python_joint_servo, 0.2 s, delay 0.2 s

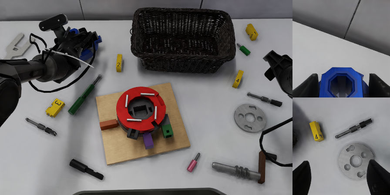R joints 16 75 -56 -23 51 75, 315 -295 194, 48 -16 -86, -68 -69 -25, 57. L joints -15 126 -75 -47 -23 21, 563 207 67, 87 5 -49, 21 -94 27, 48. Camera -9 9 698, 50 -1 -87, -1 -100 1
right.servo_j([0.272, 1.306, -0.970, -0.395, 0.882, 1.305])
right.gripper.move(0.057)
left.servo_j([-0.259, 2.197, -1.315, -0.828, -0.397, 0.368])
left.gripper.move(0.048)

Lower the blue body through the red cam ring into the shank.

right.servo_j([0.270, 1.306, -0.969, -0.394, 0.882, 1.303])
right.gripper.move(0.061)
left.servo_j([-0.250, 2.198, -1.318, -0.821, -0.382, 0.372])
left.gripper.move(0.045)
